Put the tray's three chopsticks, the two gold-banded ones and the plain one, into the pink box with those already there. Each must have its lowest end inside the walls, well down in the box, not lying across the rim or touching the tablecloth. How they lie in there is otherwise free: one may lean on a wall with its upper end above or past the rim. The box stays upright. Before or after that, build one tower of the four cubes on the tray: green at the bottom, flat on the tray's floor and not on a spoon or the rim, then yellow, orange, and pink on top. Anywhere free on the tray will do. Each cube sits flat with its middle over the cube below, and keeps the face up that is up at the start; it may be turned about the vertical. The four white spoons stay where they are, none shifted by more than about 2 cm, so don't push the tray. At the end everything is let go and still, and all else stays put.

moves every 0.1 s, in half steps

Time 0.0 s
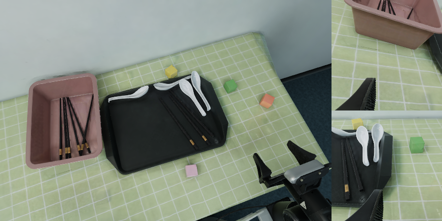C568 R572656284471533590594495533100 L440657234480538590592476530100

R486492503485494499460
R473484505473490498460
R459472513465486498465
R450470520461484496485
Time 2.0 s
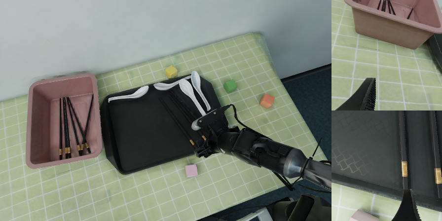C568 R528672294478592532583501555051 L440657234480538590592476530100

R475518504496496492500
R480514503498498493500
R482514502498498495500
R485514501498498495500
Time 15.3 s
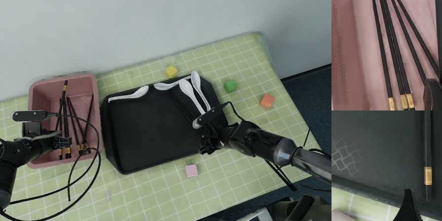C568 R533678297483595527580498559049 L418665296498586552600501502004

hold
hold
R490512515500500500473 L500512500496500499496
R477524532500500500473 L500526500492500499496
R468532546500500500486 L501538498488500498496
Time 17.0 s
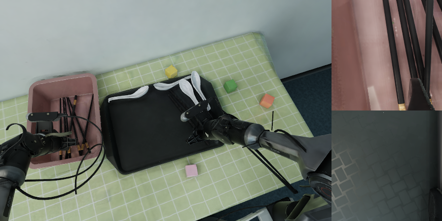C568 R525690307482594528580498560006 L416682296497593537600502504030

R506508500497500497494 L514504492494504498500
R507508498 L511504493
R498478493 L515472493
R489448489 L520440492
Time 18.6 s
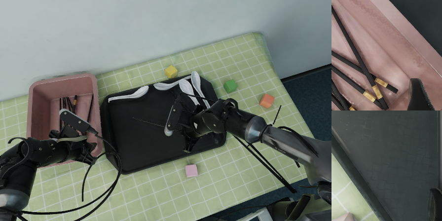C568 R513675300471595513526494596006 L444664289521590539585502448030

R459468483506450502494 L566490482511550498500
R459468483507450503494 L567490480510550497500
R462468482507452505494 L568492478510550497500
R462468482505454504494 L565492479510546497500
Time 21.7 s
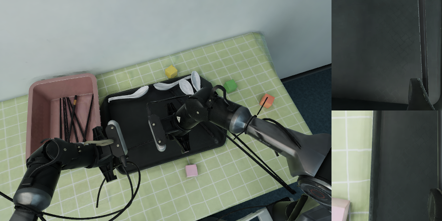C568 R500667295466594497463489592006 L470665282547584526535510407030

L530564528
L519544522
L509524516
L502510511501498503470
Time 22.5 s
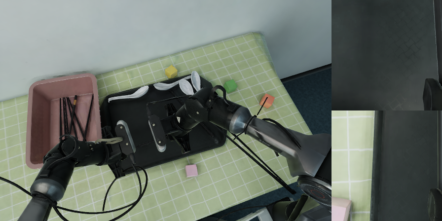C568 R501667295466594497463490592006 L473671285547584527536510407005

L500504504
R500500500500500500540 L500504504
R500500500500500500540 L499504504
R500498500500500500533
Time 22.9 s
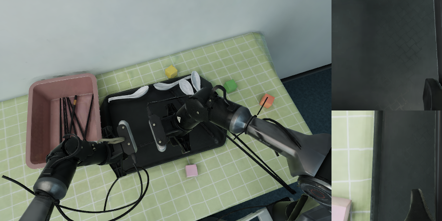C568 R501667295466594497463490592042 L473672285546585527535510407005

R500498500500500500513 L497494501
L499494502
L499494502
L498494499
L498496499
R524496511500502500500 L479480492
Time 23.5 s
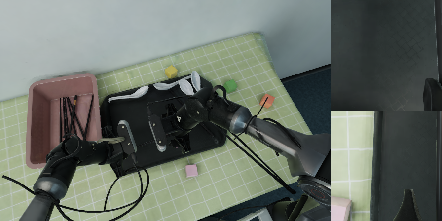C568 R501667295466594497463490592049 L473672285546585527536510407005

R550492521500506500500 L459464483
R568500523498520499500 L443454476501498498496
R576510524496532499500 L438452471499498497496
R568518519494542500500 L434462477497488497496
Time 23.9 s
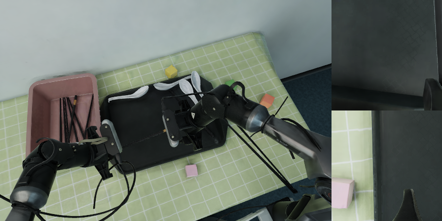C568 R511666297466594499472491595049 L463665283545584530540511409005

R554520520495550502500 L430470487497478497496
R547522517497552503500 L432482500497466497496
R543524516497554503500 L435492508495458496496
R541524515497554501500 L440500512495454496496
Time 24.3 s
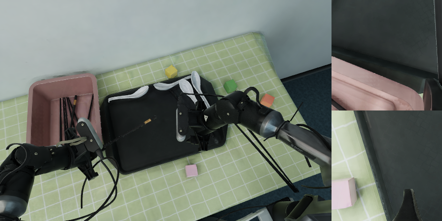C568 R517668298466594506500494600049 L452662284540584536556509418005

R542524518498554499500 L439504516497450497496
R544524519498552499500 L438506517497450497496
R546524519498552499500 L438506517497450497496
R546524519498552499500 L438506517498450495496
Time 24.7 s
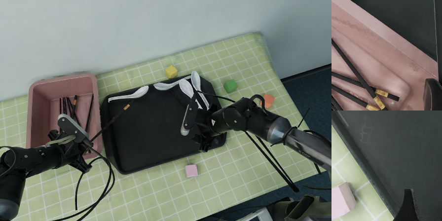C568 R523672300469594513528496596049 L443662287530584545577506436005

R547524517497552501500 L438508517498450495496
R545524517497552501500 L436510517497450497496
R545524517500552500500 L436512517495450496496
R545524517500552500500 L435512519495448496496
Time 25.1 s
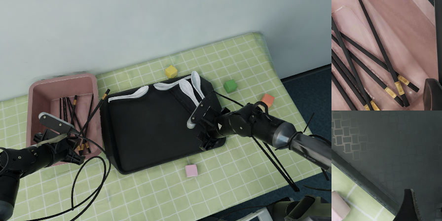C568 R529675301474595519554498584049 L434663290519584550592504460005

R545524517500550500500 L437510521497450497496
R533516514500534500500 L453506517499466497496
R527514512500526500500 L456506514498470499496
R524512511500522500500 L461506513498472499496
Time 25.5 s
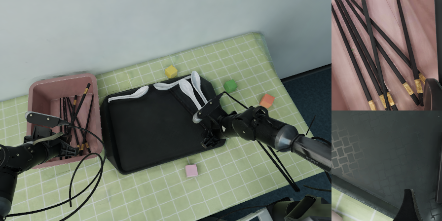C568 R533677302478595523570499571049 L427663293509585552598502480005

R522512510500520500500 L462506511498472499496
R520510510503518499500 L466506511500476500496
R514508507503510499500 L471504510500480500496
R511506506503506499500 L473504509500484500496
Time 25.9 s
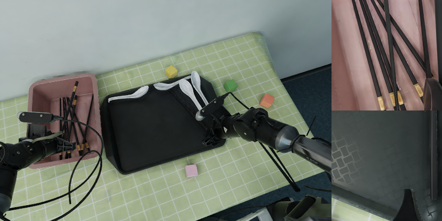C568 R535678303481595524576499565049 L423664294504585552600501491005

R507504505 L473504509500484500496
R507504505 L473504509500484500496
R507504505 L475504510502484501496
R505504504 L480504508502490501496
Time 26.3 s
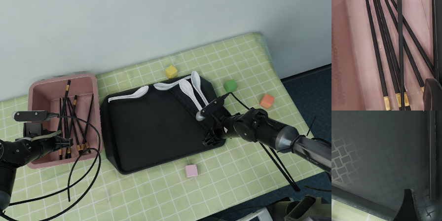C568 R536678303481595525576498565049 L420664296500586552600500500005

R503502503 L485504505501494503496
L490502503
L492502504
L494502504
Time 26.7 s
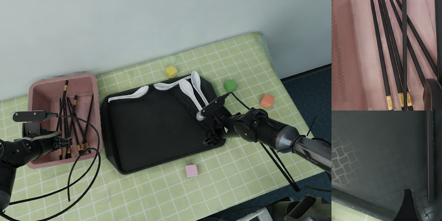C568 R536678304481595525576498565049 L419664296499586551600501502005

L494500504
L494500504
L497502503
hold
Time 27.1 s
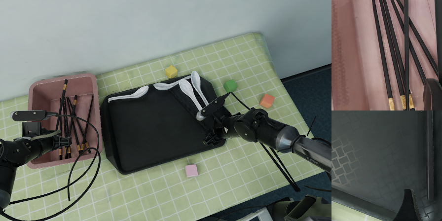C568 R536678304481595525576498565049 L418665296498585552600501502005

hold
hold
hold
R489518517500500500477 L501516498494500498496
R477536534500502500477 L501532498490500498496
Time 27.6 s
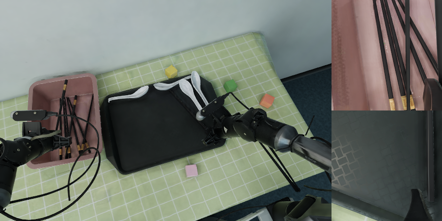C568 R536680305482595525576498565033 L418666297498586551600501502005

R472548541500502500488 L501548498485500499496
R469548542 L502556494481500499496
R478544530 L504558495481502499496
R486540520 L508558495479502499496
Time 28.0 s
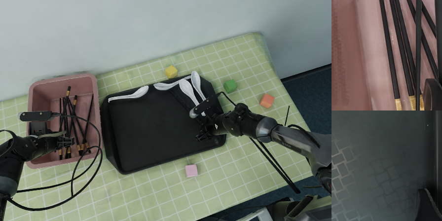C568 R532689309482595524577498564026 L416675297497590544600502503005

R491524512 L509556493480502497496
R493510508 L512552492480502497496
R497508501500500500474 L510534491486502497526
R500508500498500499474 L512516492490502498526
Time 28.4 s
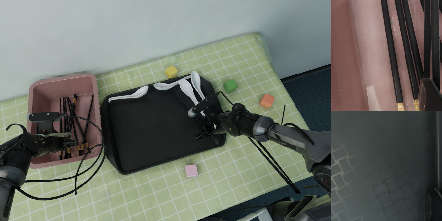C568 R531690311481594526577498564009 L416682296497593537600502503020

R501510498498500499489 L509506493494502498518
R501508496498500499494 L511504493
R501508496498500499494 L511504493
R501508496498500499494 L511504493
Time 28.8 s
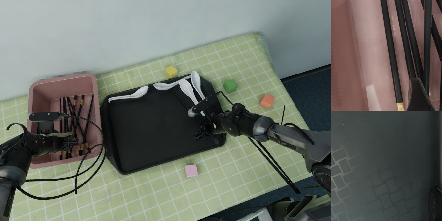C568 R531690311481594527577498564006 L417682296497593536600502503030

R501508496 L509504493
R513490481 L515472493
R526474465 L522440493
R511448464498494499494 L533412493502506501500
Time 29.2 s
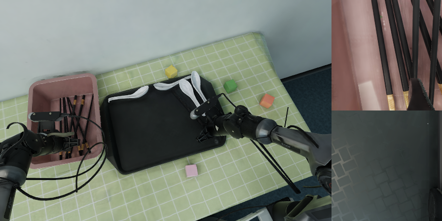C568 R533690309481595526577498564006 L419680295499594534600500503030

R486420474500488500494 L538396491504510501500
R462418482504472501494 L549418488506524500500
R448426485506460502494 L557442485508534501500
R444442484506454502494 L562468483509544499500
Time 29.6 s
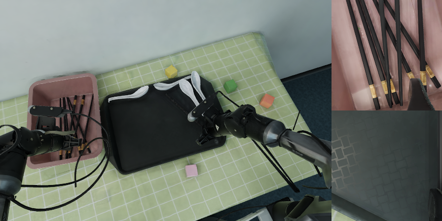C568 R530680305479595522567497574006 L427665293503593537599501489030

R446452484506450502494 L567484480509548499500
R446458484507450503494 L567492480509548499500
R446462484507450503494 L566492482511548500500
R447466482506450502494 L564490483511548498500
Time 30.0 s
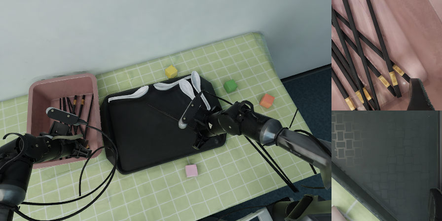C568 R522676302473595518544496589006 L438664290514591538593501463030

R449468483506450500494 L563490485513548499500
R449466481506448500494 L563490485513548499500
R449466481506448502494 L564490483511550498500
R448466480506448502494 L565490481511550498500
